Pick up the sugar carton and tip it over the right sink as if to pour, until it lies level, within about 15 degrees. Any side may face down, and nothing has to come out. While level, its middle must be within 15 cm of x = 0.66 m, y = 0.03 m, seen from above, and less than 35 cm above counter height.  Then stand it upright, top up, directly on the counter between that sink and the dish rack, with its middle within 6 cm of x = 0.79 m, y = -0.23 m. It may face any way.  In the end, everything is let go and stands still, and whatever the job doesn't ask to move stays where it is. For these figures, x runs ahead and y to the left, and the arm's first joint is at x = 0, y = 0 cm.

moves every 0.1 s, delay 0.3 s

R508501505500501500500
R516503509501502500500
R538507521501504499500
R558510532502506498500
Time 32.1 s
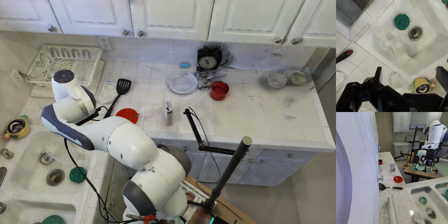C557 R393737396474596504427483434088e496668308

R576512540503508498500
R585512542504508498500
R587512541505508498500
R586512540505508498500
R584513540505508498500
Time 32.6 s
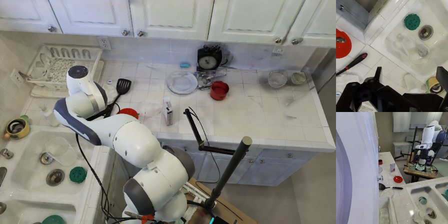C557 R408740406476597506421484440088e497668307

R582514541505507497500
R582514542504507497500
R581514543504507497500
R580516544504507496500
R579518546504507496500
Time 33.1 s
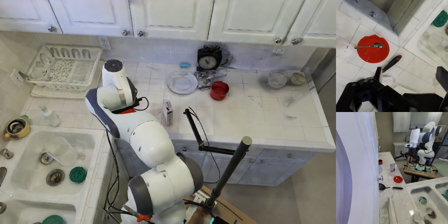C557 R437744420480597511415488449088e501669305

R576519547503507495500
R575520549503507495500
R573522551503507495500
R572524551503507494500
R568529550502506495500
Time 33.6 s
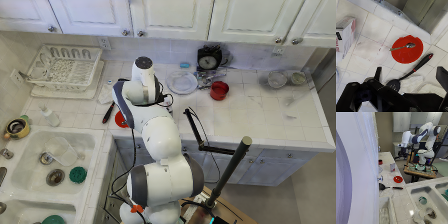C557 R469751436484597517409492460088e501668308

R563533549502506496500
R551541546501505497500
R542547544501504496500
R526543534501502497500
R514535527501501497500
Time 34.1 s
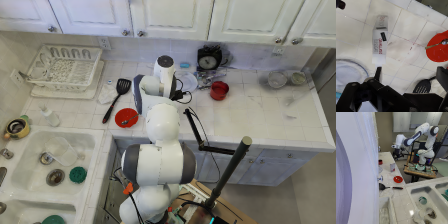C557 R494762451489597521405496469088e495668321

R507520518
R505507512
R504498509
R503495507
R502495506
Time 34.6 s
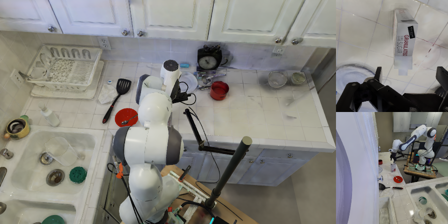C557 R502776459493598520404499473088e487670336

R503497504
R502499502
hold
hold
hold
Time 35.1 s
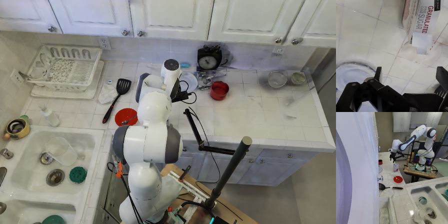C557 R502775461493597522404499472088e487670337

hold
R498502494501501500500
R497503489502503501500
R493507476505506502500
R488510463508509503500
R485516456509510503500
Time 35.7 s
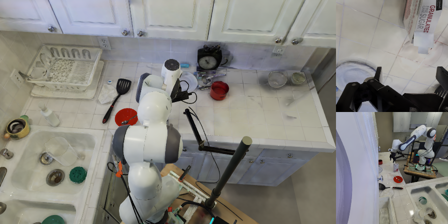C557 R503775461493597523404500472088e487670336

R481520454508509504500
R483524462506506504500
R487528472504504503500
R491529482502502502500
R492530488
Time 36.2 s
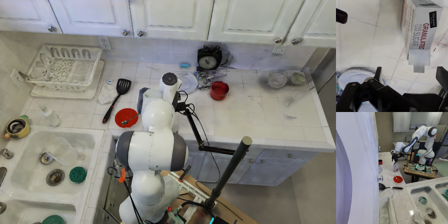C557 R502782453495595531402501481088e491669330

R493525493
R495521496
R496514498501500500460
R497508498501500500460
R497504498500499500460
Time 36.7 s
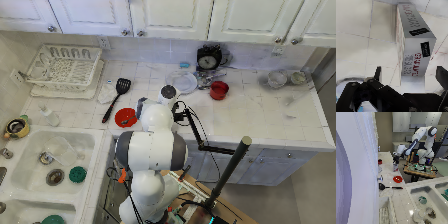C557 R500792448494594534401499484088e490669331

R496501497500499500460
R496500497500499501460
R496499497500499501460
R496499497500499501460
R496499497500499501461
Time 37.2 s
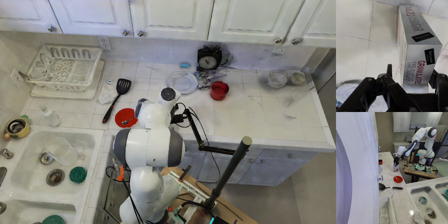C557 R500795448495594534401500485052e488669333

R497493497500500501464
R497486497500500501464
R497467497500500501464
R497448497
R498430497
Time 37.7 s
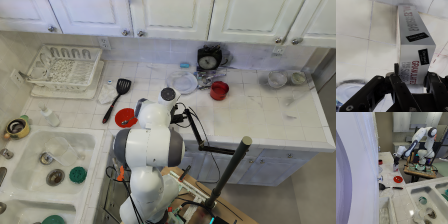C557 R500795448495594534401500484036e489669332

R500417497
R502422497
R503432496
R503455496
R503474496
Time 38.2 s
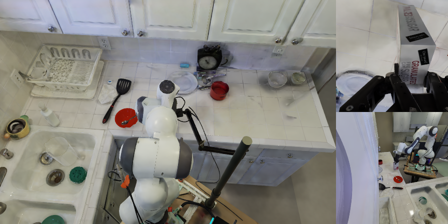C557 R498780449494594534402500482036e495668323

R504486497499502498490
R504491498498502497490
R505492499499503497490
R505492499499503497490
R505491500499502498490
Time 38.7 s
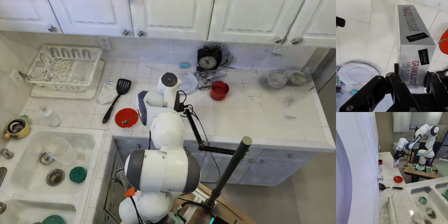C557 R498768448491593535402497482036e499668314

R503492500
R502494500
R501497500
hold
hold
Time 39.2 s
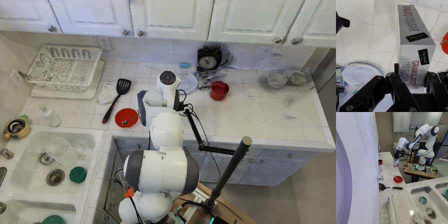C557 R499767448494594534401500484036e498668314

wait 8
R489501498500499501490
R480501497500498502490
R455501494500496504490
R434500491500494506490
R416499488499493508490
R407499486499492509490
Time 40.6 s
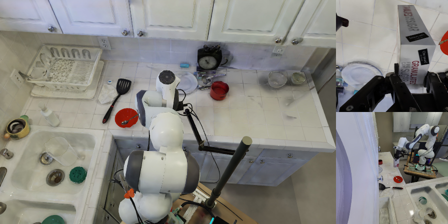C557 R497767447494594533402500483036e498668314

R405498485499492510490
R406499485499492510490
R408499486498493510490
R409500487498493511490
R410501489497493512490
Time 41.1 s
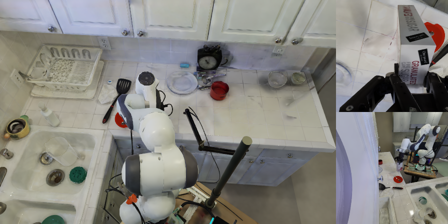C557 R466767443484594530404493472036e497668314

R410502491497493512490
R411502495496493513490
R411502498496493513490
R412502499495493515490
R412503499495493516490
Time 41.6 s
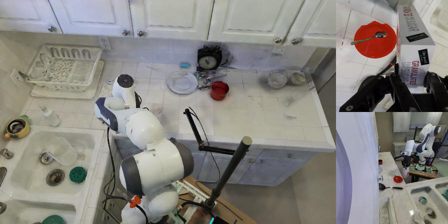C557 R432767435469592523410479462036e494667318

R413504499493493518490
R414504498491493520490
R417504496487494524490
R419503495484494527490
R430503497483496530490
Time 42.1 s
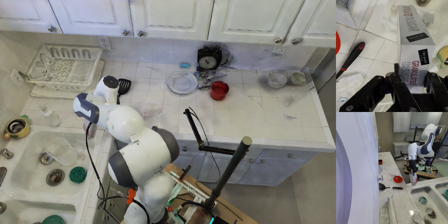C557 R398767429448585511421457457036e484668326

R440503499482497531490
R454503500482499532490
R464503501481500532490
R473502503481502532490
R476502503480503533490
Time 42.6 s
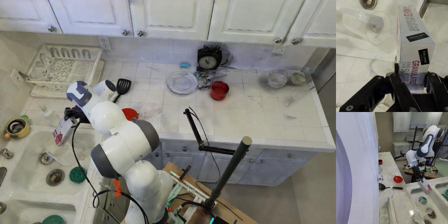C557 R371767421422561488445424465036e469671335

R479502503481503530490
R480504503483503528490
R485505506487503521490
R488504508490504516490
R493503511494504510490
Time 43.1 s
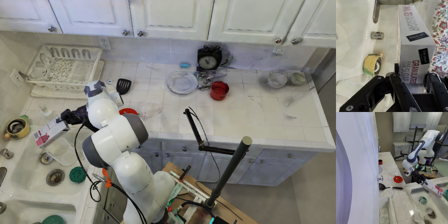C557 R361767416405522476481403488036e460677345

R496500512497504506490
R498499512499504504490
R499499512499504503490
R500500512499504503490
R501501511499503503490
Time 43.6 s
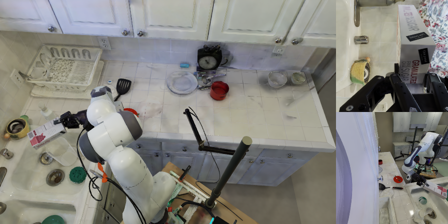C557 R358768414403505475495400497036e455682350

R501502509499503502490
R501503506
R499503503
R499501501
R498500500
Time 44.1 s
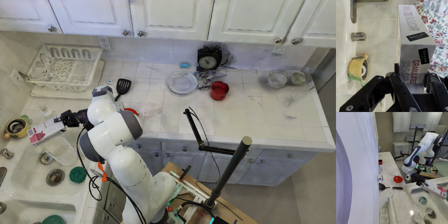C557 R358767417403503478497400498036e455682351

hold
hold
hold
hold
hold
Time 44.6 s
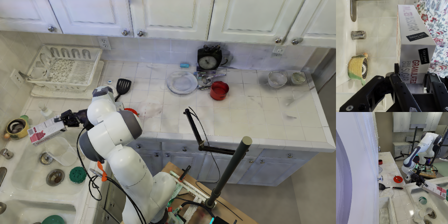C557 R357768418402503478498400498036e455683352

R501500501501500498490
R501501502503500495490
R502501507507500489490
R503503512511500482490
R504502515516500475490
R505498517518500471490
R505495519519500469490
R506494521520501468490
R507495524520501468490
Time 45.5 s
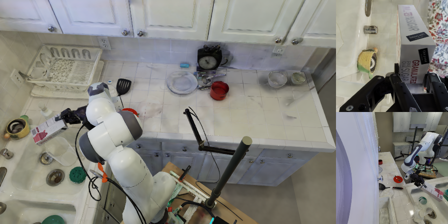C557 R357770422404519479483402487036e455681350

R508497526521502468490
R507498530521502469490
R507498534522503469490
R506497541522503469490
R504496546522503470490
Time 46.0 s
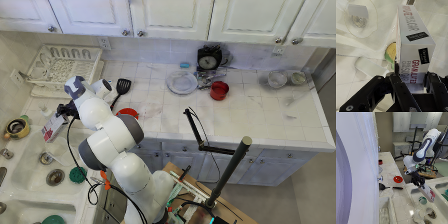C557 R359770429420558487449421465036e457677343

R501495558523503470490
R499496569523503470490
R495497581522503473490
R491498589520503475490
R489506590518502478490
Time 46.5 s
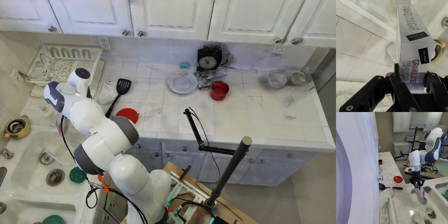C557 R361770439444583502427452452036e454678340

R489513588515502480490
R489529575513501483490
R490541563511501486490
R491541543508500490490
R492535528507500493490
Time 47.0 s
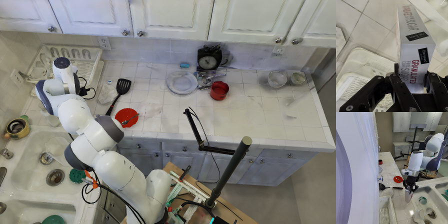C557 R361771465469593521416484448036e439690349

R492516518506499496490
R492500513506499498490
R492489511505499499490
R493485510505499500490
R495486509505499500490
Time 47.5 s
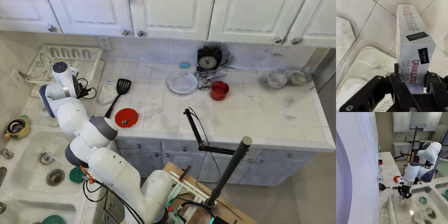C557 R361790478481595525414497449036e430707358

R496489507504499499490
R497498506504499499490
R497506504503499499490
R498515503
R499521503
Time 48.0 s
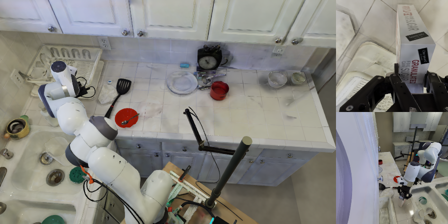C557 R359787480481594527415498448036e430708359

R500520503
R501516502
R500510502
R500504501
R500501500501500501540
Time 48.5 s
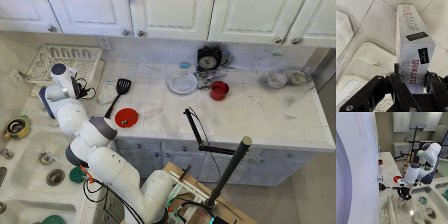C557 R359792480482594528415499448036e429710360

R500501500501500501540
R500501500501500501540
R501502499501500501540
R503497496500500500536
R505492493499500500527
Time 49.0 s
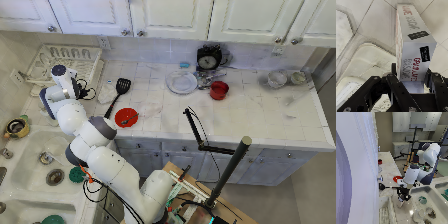C557 R359793481482594529415500448048e429711360

R508475487499500500518
R512460481499500500510
R516449475
R519444469497500498500
R519455469496500498500
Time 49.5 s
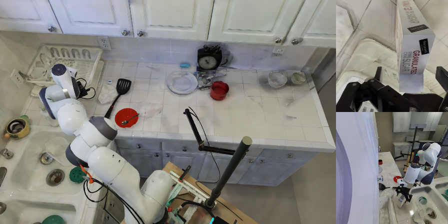C557 R358789482480593531415499448087e430709359

R518468472496500498500
R516486478496501497500
R514500483496501497500
R511507487497501497500
R509508489497501497500
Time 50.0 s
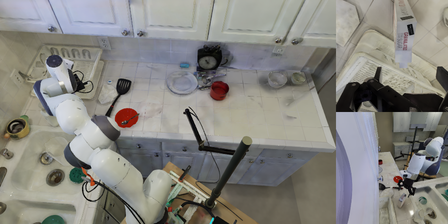C557 R360770477478592532415498447088e434698354

R508506490498501497500
R507504491498500497500
R506503492498500497500
R505501494
R504499497
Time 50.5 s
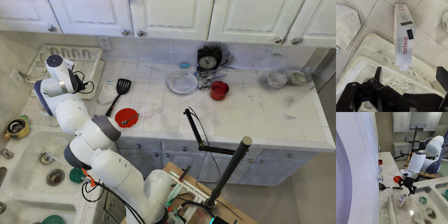C557 R362770475480593531415499448088e435696352

R502499499
hold
hold
hold
hold
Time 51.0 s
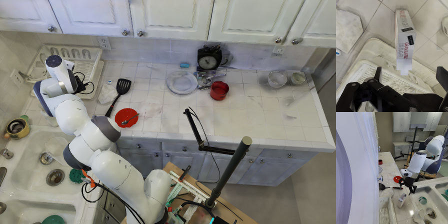C557 R364770473482594529415500448088e435695351

hold
hold
hold
hold
hold
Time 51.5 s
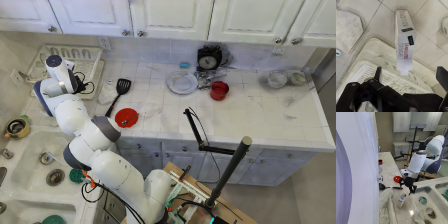C557 R364770473482594529415500448088e435695351

hold
hold
hold
hold
hold
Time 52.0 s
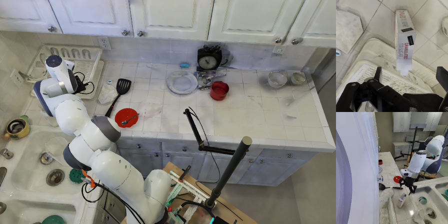C557 R364770473482594529415499448088e435695351

done
